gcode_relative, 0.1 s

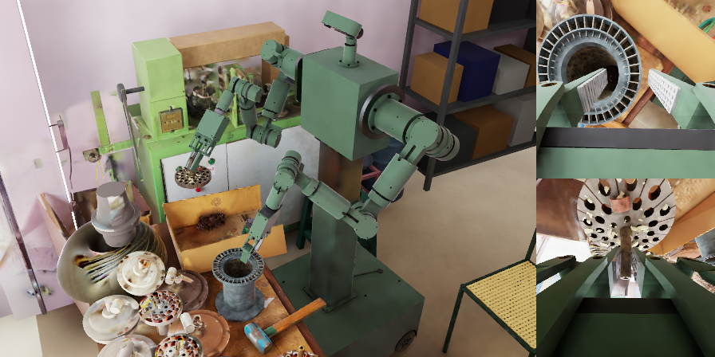R 501 -257 277, 68 18 -71, -26 97 -1, 16. L 523 174 179, 19 -27 -94, -90 -43 -5, 62. Camera 1213 1297 1374, -46 -68 -56, -83 56 0

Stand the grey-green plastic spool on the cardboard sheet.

T1 G91 G1 X0.0 Y0.0 Z0.0 A0.0 B0.0 C0.0 S0.0
T2 G91 G1 X-1.0 Y1.6 Z5.5 A0.0 B0.0 C0.0 S62.4
